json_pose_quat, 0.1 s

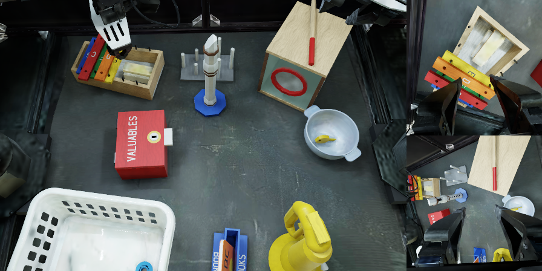R 148 -211 332, 43 24 -87, -19 -92 -35, 45. L 276 214 110, 11 -4 -99, -91 -40 -9, 43. Camera -296 21 770, 45 -1 -89, -2 -100 -1
{"right": {"position": [0.148, -0.211, 0.332], "rotation": [0.155, -0.958, 0.131, -0.203], "gripper": 0.045}, "left": {"position": [0.276, 0.214, 0.110], "rotation": [0.014, -0.835, 0.547, -0.058], "gripper": 0.043}}

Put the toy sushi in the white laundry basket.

{"right": {"position": [0.148, -0.211, 0.331], "rotation": [0.155, -0.958, 0.130, -0.203]}, "left": {"position": [0.273, 0.198, 0.112], "rotation": [0.010, -0.781, 0.623, -0.042], "gripper": 0.045}}
